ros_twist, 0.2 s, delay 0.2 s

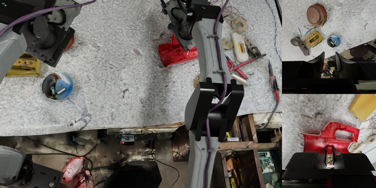R 534 -109 42, 34 7 -94, 76 -60 23, 13. L 285 243 177, 36 2 -93, -19 -98 -9, 40. Camera -2 -3 843, 37 -1 -93, 28 -95 13

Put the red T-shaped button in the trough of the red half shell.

right_twist: {linear: {x: -0.011, y: 0.007, z: -0.001}, angular: {x: -0.04, y: 0.03, z: -0.01}}
right_gripper: {position: 0.012}
left_twist: {linear: {x: 0.000, y: 0.000, z: 0.000}, angular: {x: 0.00, y: 0.00, z: 0.00}}
left_gripper: {position: 0.040}
